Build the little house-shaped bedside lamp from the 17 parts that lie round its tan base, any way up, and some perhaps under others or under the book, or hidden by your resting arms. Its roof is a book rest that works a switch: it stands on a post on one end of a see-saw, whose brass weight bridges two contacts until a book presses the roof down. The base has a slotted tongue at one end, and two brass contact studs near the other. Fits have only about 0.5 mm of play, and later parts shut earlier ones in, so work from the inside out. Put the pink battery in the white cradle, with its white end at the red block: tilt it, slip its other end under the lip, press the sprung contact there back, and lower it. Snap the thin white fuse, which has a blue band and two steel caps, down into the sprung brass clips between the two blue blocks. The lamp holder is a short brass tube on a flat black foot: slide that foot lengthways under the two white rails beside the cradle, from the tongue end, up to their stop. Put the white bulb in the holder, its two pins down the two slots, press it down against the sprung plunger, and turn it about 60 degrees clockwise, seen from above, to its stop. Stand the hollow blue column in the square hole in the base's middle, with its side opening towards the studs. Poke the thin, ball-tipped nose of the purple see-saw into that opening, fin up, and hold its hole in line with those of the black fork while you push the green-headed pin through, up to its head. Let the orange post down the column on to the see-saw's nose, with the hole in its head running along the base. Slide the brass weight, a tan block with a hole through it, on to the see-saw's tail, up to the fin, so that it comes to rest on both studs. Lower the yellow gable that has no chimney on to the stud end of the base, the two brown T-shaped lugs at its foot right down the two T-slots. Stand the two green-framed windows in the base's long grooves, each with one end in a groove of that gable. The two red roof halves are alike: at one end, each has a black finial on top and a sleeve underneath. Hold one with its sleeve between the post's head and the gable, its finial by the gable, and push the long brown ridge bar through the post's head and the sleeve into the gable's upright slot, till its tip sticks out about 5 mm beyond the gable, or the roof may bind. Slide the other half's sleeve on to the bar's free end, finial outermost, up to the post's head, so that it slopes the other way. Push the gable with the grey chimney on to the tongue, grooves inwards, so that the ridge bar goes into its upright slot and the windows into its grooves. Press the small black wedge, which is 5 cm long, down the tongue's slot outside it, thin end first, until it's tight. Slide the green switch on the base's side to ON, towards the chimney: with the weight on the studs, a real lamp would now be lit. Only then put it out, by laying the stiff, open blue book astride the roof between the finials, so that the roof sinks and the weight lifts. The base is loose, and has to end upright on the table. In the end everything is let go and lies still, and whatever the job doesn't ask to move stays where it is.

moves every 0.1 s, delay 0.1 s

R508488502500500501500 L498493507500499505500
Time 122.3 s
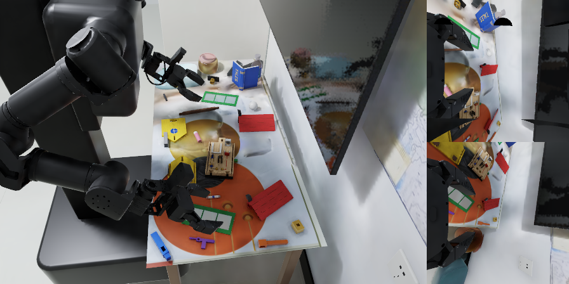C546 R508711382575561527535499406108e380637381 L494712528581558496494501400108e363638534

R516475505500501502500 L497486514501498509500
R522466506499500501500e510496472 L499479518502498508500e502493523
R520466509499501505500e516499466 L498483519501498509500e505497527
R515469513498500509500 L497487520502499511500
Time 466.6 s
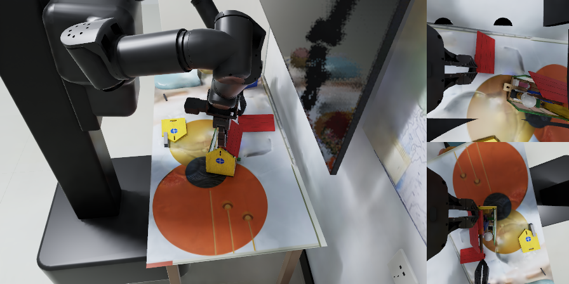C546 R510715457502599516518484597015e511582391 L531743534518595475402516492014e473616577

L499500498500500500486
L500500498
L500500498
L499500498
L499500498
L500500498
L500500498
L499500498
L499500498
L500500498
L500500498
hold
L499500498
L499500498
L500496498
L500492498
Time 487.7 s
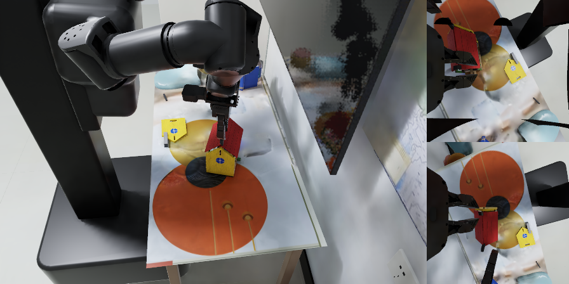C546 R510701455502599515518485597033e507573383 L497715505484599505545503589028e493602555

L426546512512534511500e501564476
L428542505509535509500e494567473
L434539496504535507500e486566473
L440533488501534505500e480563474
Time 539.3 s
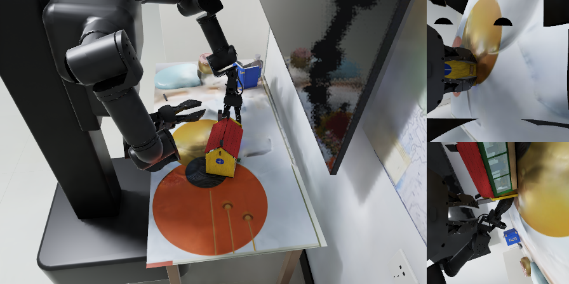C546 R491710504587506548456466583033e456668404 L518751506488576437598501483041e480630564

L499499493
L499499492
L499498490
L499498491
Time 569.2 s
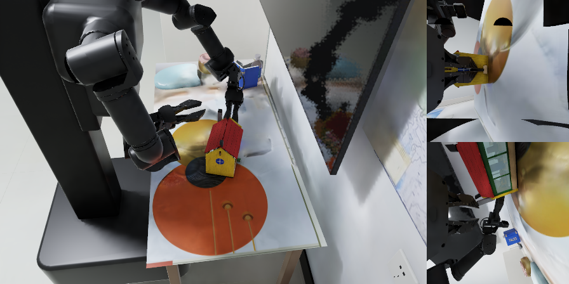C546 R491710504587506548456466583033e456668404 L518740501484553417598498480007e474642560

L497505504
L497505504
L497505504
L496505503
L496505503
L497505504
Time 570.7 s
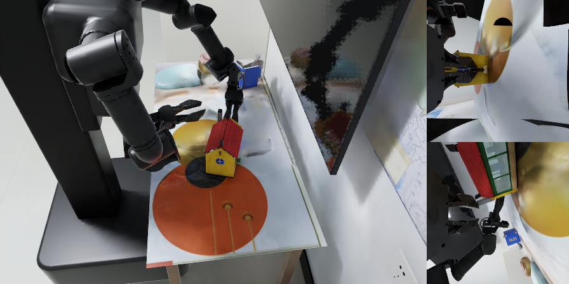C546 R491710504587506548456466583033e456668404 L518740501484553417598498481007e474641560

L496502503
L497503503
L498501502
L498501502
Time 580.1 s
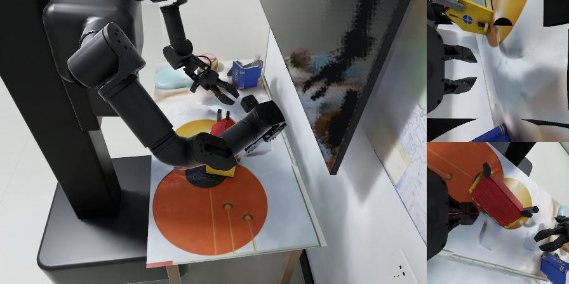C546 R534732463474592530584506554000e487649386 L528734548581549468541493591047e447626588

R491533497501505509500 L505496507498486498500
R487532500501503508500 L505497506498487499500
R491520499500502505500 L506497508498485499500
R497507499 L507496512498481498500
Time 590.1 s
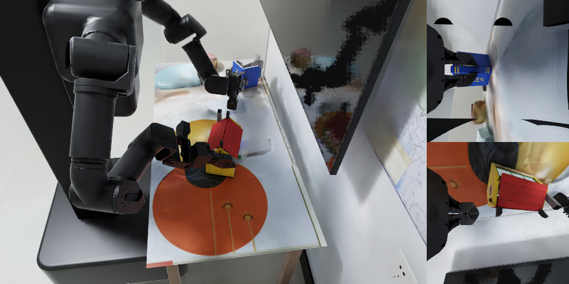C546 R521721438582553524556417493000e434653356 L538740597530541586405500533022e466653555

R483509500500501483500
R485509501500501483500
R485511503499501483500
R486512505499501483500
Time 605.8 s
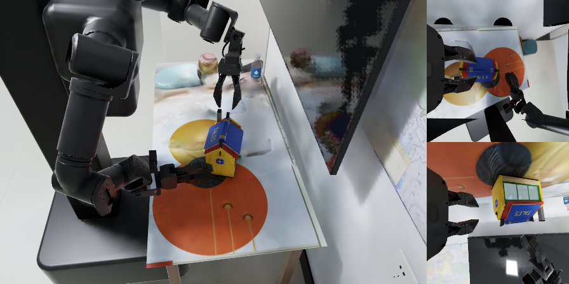C546 R501724432598505521507401492040e419658368 L513693483493592461401500517044e467636572

hold
hold
hold
hold
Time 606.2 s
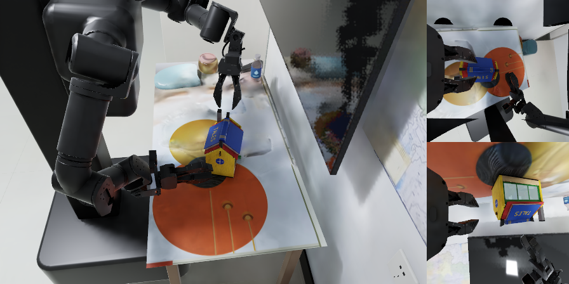C546 R501724432598505521507401492040e419658368 L513693483493592461401500517044e467636572

done
